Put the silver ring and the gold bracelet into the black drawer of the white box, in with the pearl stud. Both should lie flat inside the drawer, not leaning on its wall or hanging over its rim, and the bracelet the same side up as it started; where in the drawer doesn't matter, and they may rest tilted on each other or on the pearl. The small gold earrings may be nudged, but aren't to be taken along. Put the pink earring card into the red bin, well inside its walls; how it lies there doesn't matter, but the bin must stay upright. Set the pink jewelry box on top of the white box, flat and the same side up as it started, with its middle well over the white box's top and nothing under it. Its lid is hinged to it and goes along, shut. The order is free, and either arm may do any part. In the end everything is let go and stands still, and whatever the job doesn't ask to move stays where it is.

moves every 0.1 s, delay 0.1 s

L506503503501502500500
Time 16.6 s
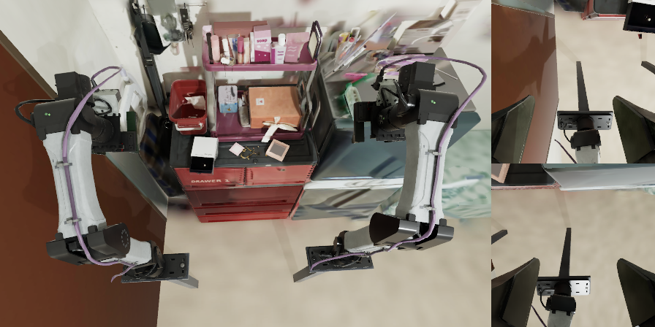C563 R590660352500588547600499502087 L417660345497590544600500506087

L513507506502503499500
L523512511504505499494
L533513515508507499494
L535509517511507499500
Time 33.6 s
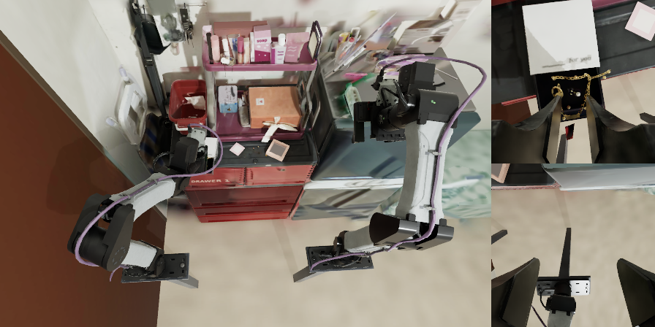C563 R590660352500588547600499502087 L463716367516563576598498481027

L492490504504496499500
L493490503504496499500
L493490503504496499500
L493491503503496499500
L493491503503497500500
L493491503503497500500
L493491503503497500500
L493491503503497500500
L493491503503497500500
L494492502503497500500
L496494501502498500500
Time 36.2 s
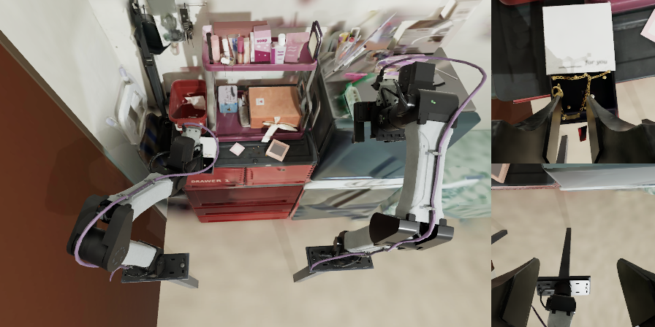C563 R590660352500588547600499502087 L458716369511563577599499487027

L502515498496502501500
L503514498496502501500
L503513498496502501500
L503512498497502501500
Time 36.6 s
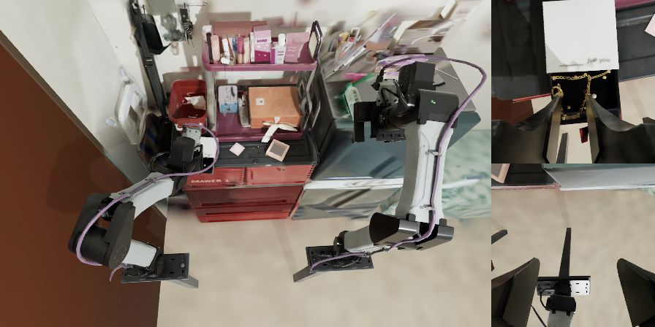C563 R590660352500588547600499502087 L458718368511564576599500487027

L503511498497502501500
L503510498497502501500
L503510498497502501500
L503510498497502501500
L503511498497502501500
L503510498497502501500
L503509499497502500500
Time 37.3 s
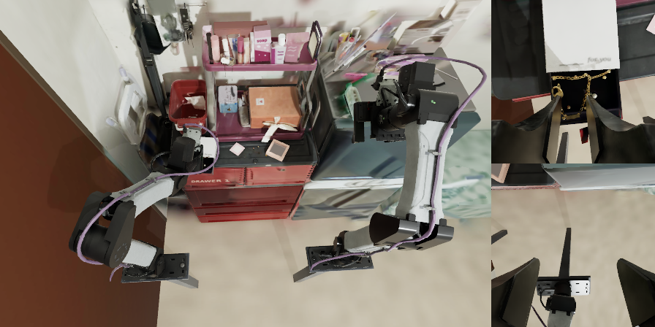C563 R590660352500588547600499502087 L458719368510564576599500487027

L503507499
L503506499
L503506499
L503506499
L503506499
L503506499
L503506499
L503505499
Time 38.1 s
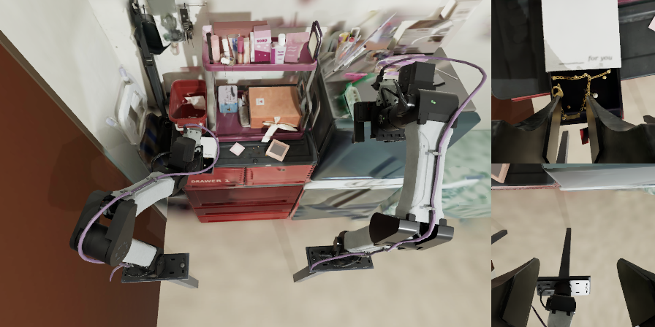C563 R590660352500588547600499502087 L458720368510565575599500487027

L502502500
L502500500
L502500500
hold
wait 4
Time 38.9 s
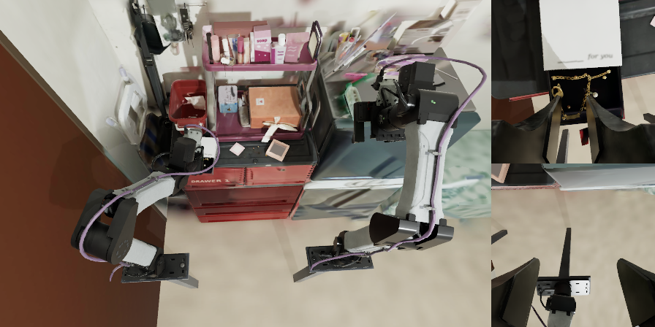C563 R590660352500588547600499502087 L459720368511566574599500486027

hold
hold
hold
hold
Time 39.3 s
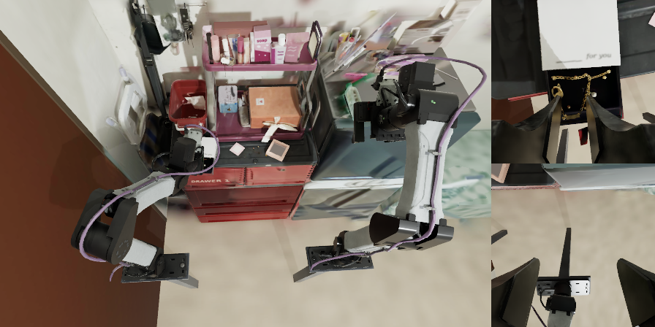C563 R590660352500588547600499502087 L459720368511566574599499486027

L500499501501500501514
L500499501501500501511
L500499501500500501507
hold
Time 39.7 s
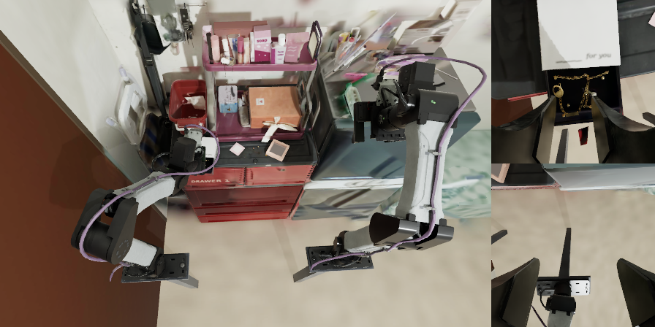C563 R590660352500588547600499502087 L459721368511566574599499486039

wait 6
L501493501502500499500
L501489501504500499500
L501475502508500498500
L501460503512500496500
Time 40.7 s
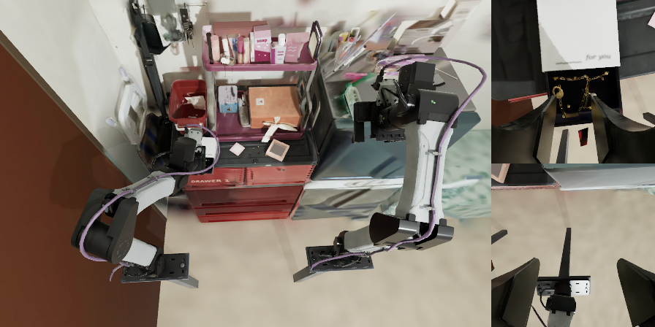C563 R590660352500588547600499502087 L459720368511566575599499485038

L501445499516500494500
L501440493518500494500
L512448489515503495500
L520461487510504497500
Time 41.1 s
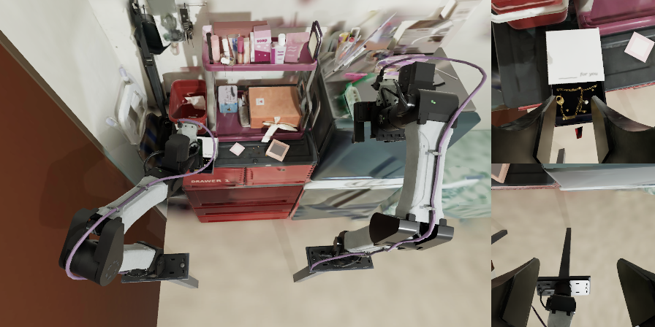C563 R590660352500588547600499502087 L460700369516548586599495484038

L530486496503507500510
L532500508498507501510
L533504520497506502507
L525505516497505502500
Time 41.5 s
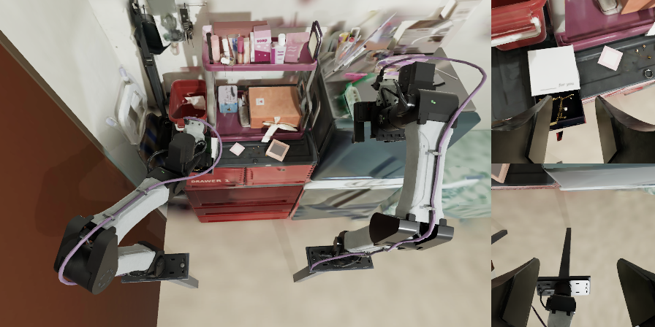C563 R590660352500588547600499502087 L470698371523548585597496476048

L528505514497507502508
L531503516497508502508
L539505520497510502506
L532507512496509502500
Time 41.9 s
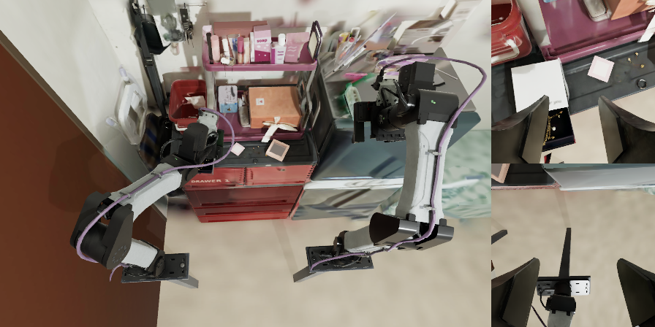C563 R590660352500588547600499502087 L479699379527550583596497471055

L530512510495509502510
L531514512495510502509
L537516517494512502506
L530516509494511502500
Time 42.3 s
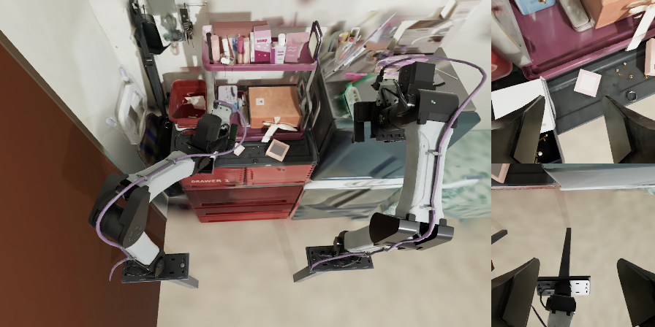C563 R590660352500588547600499502087 L488702386532553579593498463064

L523519505493508503500
L516521502493506503500
L515524503492505503500
L511522498493504503500
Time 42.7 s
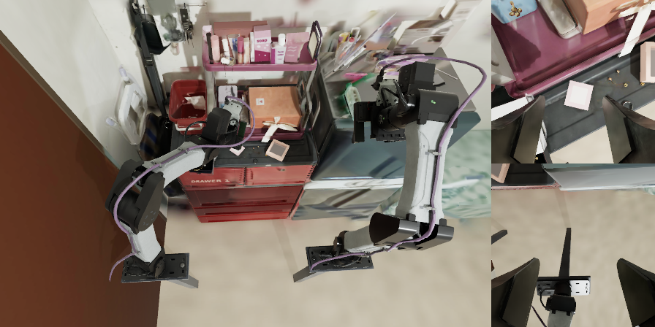C563 R590660352500588547600499502087 L494707390534557575591499459064

L508520496493503503500
L506516495494503502500
L507515497495503502500
L506516496495503502500
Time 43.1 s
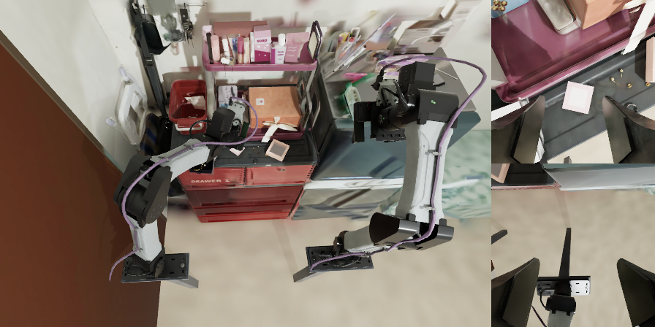C563 R590660352500588547600499502087 L495711391534561572591499458064

L505516495495502502500
L504513495495502501500
L504512495496502501500
L504512496496502501500
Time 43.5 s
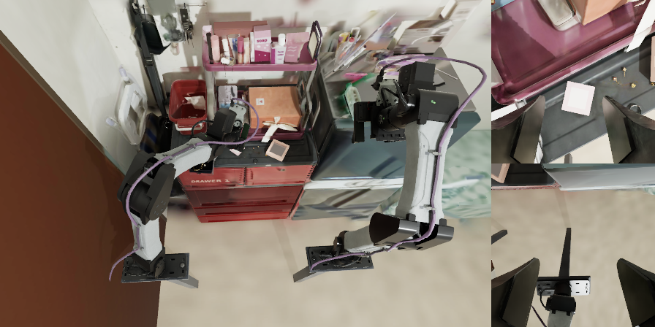C563 R590660352500588547600499502087 L495714391533563571591499458064

L504511495496502501500
L504509495496502501500
L503507495497502501500
L503506495497502500500
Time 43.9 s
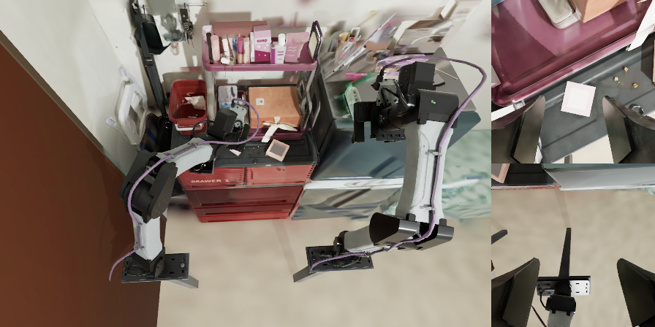C563 R590660352500588547600499502087 L495715391533563570591500458064

L503507494497502500500
L503506494497502500500
L503506495497501500500
L502506495497501500500
L502506495497501500500
L503506495497501500500
L503507494497501500500
L502507495497501500500
L502506495497501501500
L502506495497501500500
L503506495497501500500
L502507495497501500500
L502507494497501500500
L502507494497501500500
L502507494497501500500
L502507494497501501500
L502507494497501501500
L502507495497501500500
L502506495497501500500
L503506495497501500500
L502506495
L502506495
L503508495497502501500
L503511494497502501500
L503513494496503501500
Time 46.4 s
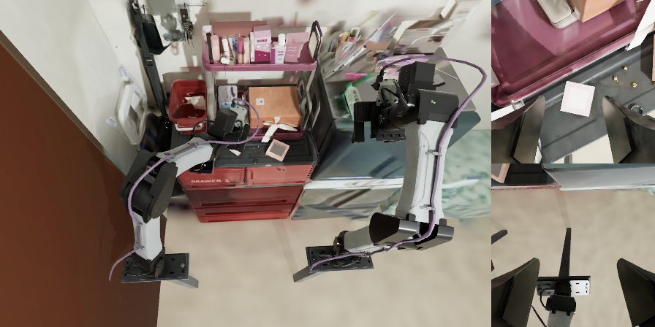C563 R590660352500588547600499502087 L495716391533564569590499457064

L503512494497503501500
L503510494497503501500
L502507495498502501500
L502507495
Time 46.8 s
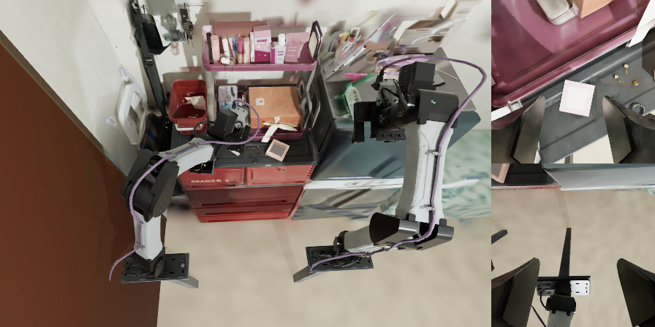C563 R590660352500588547600499502087 L496718391534565568590499456064

L502507495
L502507495
L502507495
L502507495
L502506495
L502505496
L501504496
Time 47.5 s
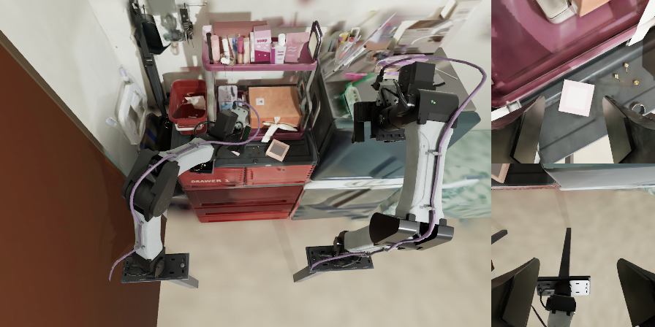C563 R590660352500588547600499502087 L496718391534565568590499456064

L501504496
L500503497
L500503497
L500503497
L500503497
L500503497
L500503497
L500503497
L500503497
L499503497
L499503498
L498503499
L498503499
L499503498
L498503498
L498506498498500501500
L498509498
L498510498
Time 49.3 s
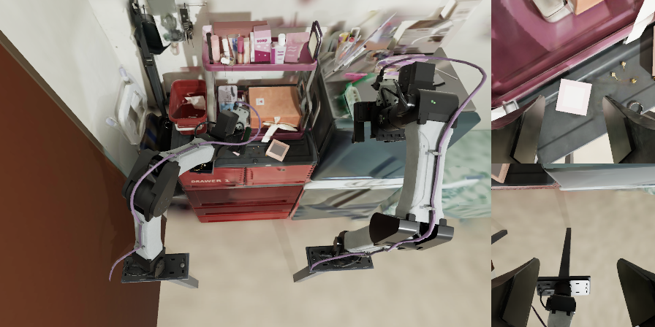C563 R590660352500588547600499502087 L496719390534566567589499455064

L498510498498500501500
L498510498498499501500
L498509498
L497510498498499501500
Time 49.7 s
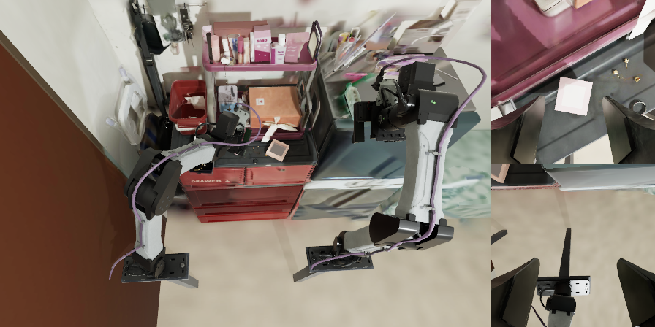C563 R590660352500588547600499502087 L496722389534568565589499455064

L497510498498499501500
L498510498
L497511497497499501500
L497511497497499501500
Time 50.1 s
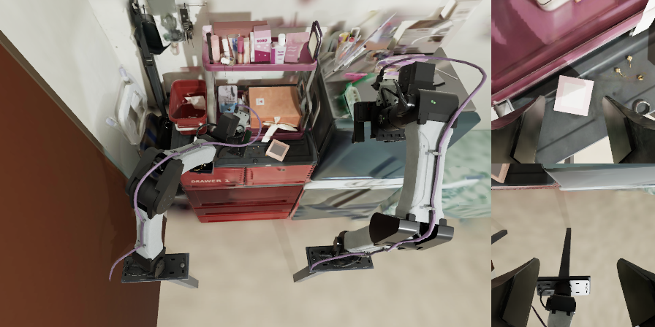C563 R590660352500588547600499502087 L496724389533569564589499455064

L498509498
L498510498
L498510498498499501500
L498508498
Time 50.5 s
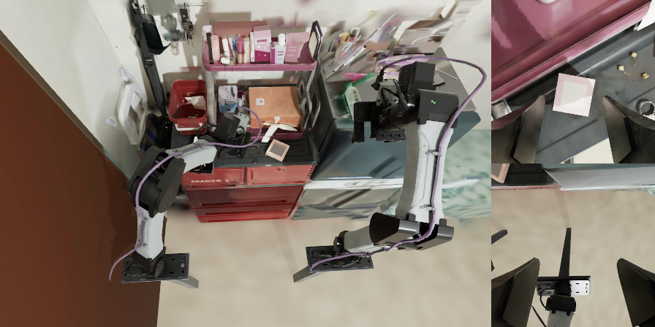C563 R590660352500588547600499502087 L496727389532571563589500455064

L498509498498499501500
L497509498498499501500
L498508498
L498509498498499501500
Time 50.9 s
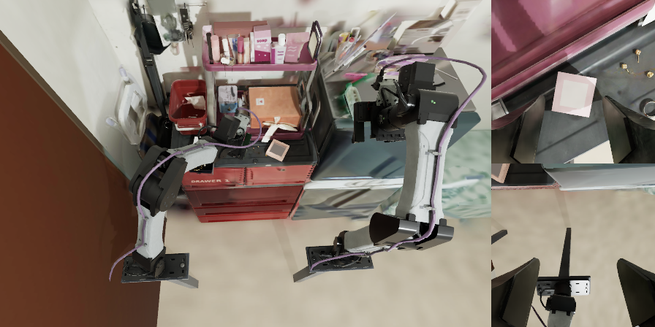C563 R590660352500588547600499502087 L496729388532572562589500455064

L500500500500500500500
hold
L500499500
L499498500
hold
L498500498499500501500
L497501496
L498501496
L498501497
L498501497
L498501497
L497501497498500501468
L498501497498500501468
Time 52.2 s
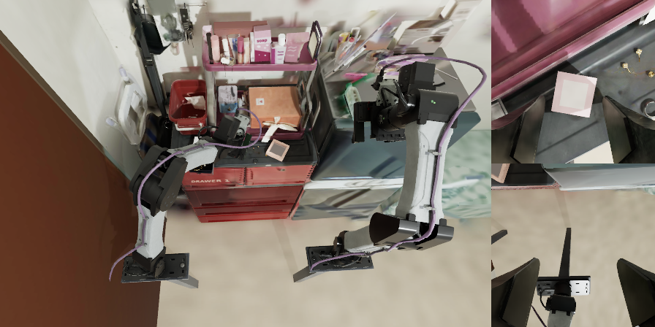C563 R590660352500588547600499502087 L496729388532572562589499454053

L497501497498500501479
L496501498499499501489
L496501498499499502489
L496501498499499502489
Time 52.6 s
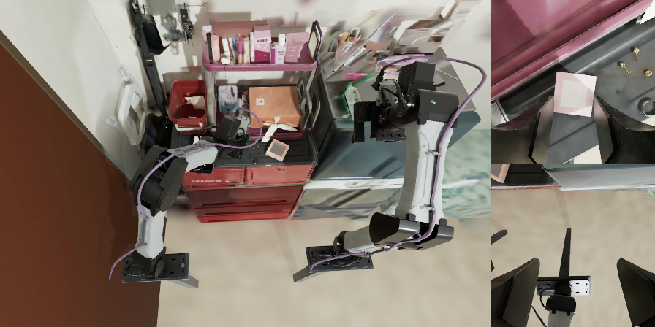C563 R590660352500588547600499502087 L496729388532572561589499454044

L497499500500499501490
L497498501
L497498501
L497498501
L497498501
L497498501
L498498501
L497498501
L497498501
L498498501
L498498501
L498498501
L498498501
L497498501
L498498501
L498498501
L498498501
L498498501
L498498501
L499499501
L499498501
L499498502
